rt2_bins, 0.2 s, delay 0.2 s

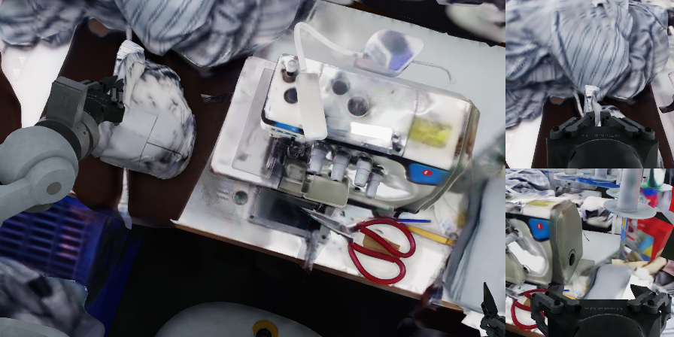R 309 -327 187, 80 25 -55, 29 -96 0, 102. L 438 367 173, 71 5 -70, -3 -99 -10, 9. Camera 120 33 1145, 24 8 -97, 30 -95 0

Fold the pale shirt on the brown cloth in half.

0 128 128 128 128 128 128 0 128 105 120 139 128 127 255
